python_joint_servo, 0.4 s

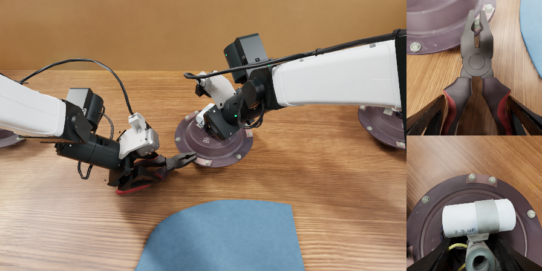R joints 25 115 77 -17 -13 -20, 437 -7 87, 42 44 -80, 75 -67 3, 39. L joints -1 112 55 -19 46 71, 348 121 38, 16 -73 -66, -98 -20 -1, 63. Camera 1 -1 531, 67 3 -74, 3 -100 -1
right.servo_j([0.429, 2.005, 1.346, -0.301, -0.224, -0.349])
right.gripper.move(0.039)
left.servo_j([-0.017, 1.947, 0.961, -0.329, 0.811, 1.245])
left.gripper.move(0.063)

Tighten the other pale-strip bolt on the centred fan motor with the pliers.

right.gripper.move(0.031)
left.servo_j([-0.018, 1.951, 0.961, -0.352, 0.782, 1.248])
left.gripper.move(0.068)
